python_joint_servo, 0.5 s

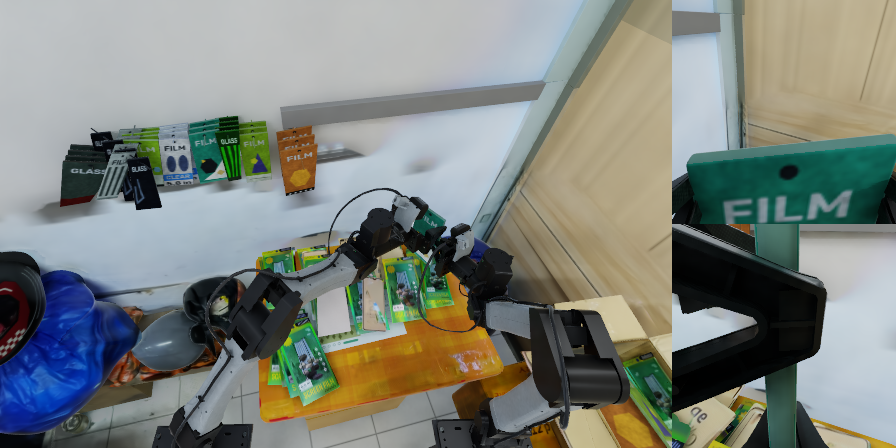R joints -3 93 33 52 -33 -4, 426 -241 181, 86 49 -10, 50 -87 0, 8. L joints -47 136 109 26 13 -5, 446 -222 242, 50 -87 -2, -86 -50 9, 89. Camera -84 39 869, 63 -3 -77, -2 -100 2
right.servo_j([-0.052, 1.615, 0.575, 0.916, -0.570, -0.067])
right.gripper.move(0.008)
left.servo_j([-0.818, 2.371, 1.895, 0.455, 0.229, -0.086])
left.gripper.move(0.089)

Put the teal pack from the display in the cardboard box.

right.servo_j([-0.056, 1.617, 0.572, 0.923, -0.575, -0.052])
right.gripper.move(0.002)
left.servo_j([-0.818, 2.371, 1.895, 0.456, 0.229, -0.086])
left.gripper.move(0.098)
